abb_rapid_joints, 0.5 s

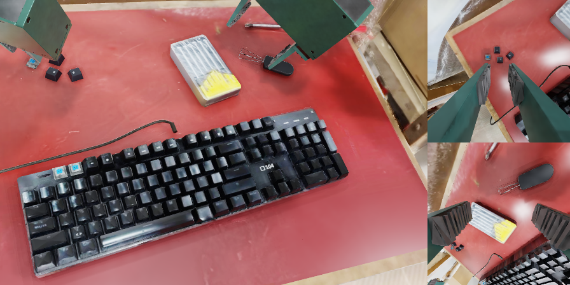R joints -53 99 87 -58 -4 79 73, 546 -101 79, 25 11 -96, -74 -62 -27, 80. L joints 46 84 -54 -73 -23 84 -18, 534 213 103, 34 -20 -92, -50 -87 0, 25. Camera 169 145 509, 43 -28 -86, -23 -95 19
T_ROB_R: MoveAbsJ [-53.0,98.9,87.0,-58.0,-3.8,79.1,73.3], vmax, fine, tool0;
T_ROB_R: g_MoveTo 79.8;
T_ROB_L: MoveAbsJ [46.4,83.9,-53.9,-73.0,-22.8,83.6,-18.3], vmax, fine, tool0;
T_ROB_L: g_MoveTo 24.8;

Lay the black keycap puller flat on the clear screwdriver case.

T_ROB_R: MoveAbsJ [-55.3,96.9,104.1,-62.7,0.4,85.6,104.9], vmax, fine, tool0;
T_ROB_R: g_MoveTo 80.0;
T_ROB_L: g_MoveTo 24.0;
